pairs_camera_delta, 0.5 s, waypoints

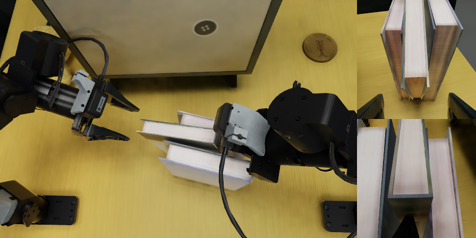R 88 48 481, -63 8 78, 26 -92 30, 0. L -99 6 521, 91 34 25, -25 92 -31, 58. Camera 713, -5 -33 -94

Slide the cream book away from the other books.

R: position x=-24 y=-8 z=-6 rotation rx=+0.1 ry=-0.2 rz=+0.0 | L: position x=+0 y=+0 z=+0 rotation rx=+0.0 ry=+0.0 rz=+0.1 grip=+1
